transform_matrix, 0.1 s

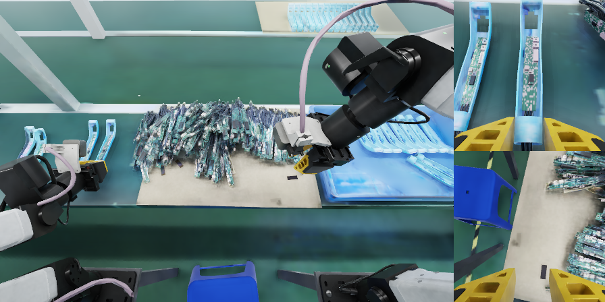R 242 -139 195, -10 44 -89, 98 22 0, 24. L 296 381 45, 81 -1 -59, 1 -100 2, 20. Camera 57 -1 559, 49 1 -87, 2 -100 -1
right matrix: -0.192 0.976 -0.100 0.242 0.873 0.217 0.438 -0.139 0.449 -0.003 -0.893 0.195; gripper: 0.024
left matrix: 0.589 0.006 0.808 0.296 0.023 -1.000 -0.009 0.381 0.808 0.024 -0.589 0.045; gripper: 0.020

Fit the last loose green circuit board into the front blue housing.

right matrix: -0.193 0.976 -0.098 0.242 0.872 0.217 0.438 -0.139 0.449 -0.001 -0.893 0.195; gripper: 0.023
left matrix: 0.567 0.014 0.824 0.300 0.020 -1.000 0.003 0.382 0.823 0.015 -0.567 0.047; gripper: 0.008
